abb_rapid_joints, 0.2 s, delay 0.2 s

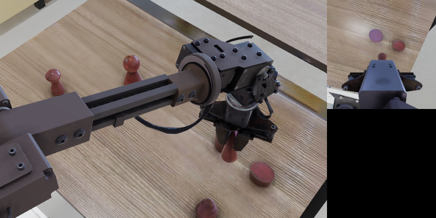R joints -15 6 12 2 69 -31, 310 -84 124, 5 0 -100, 26 -97 1, 11. Camera 31 -188 586, 45 37 -81, 63 -78 0
MoveAbsJ [-14.6,5.7,11.8,2.0,69.4,-31.0], vmax, fine, tool0;
g_MoveTo 11.2;

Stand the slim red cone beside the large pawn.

MoveAbsJ [-3.9,5.4,10.7,1.8,71.4,-24.9], vmax, fine, tool0;
g_MoveTo 0.0;
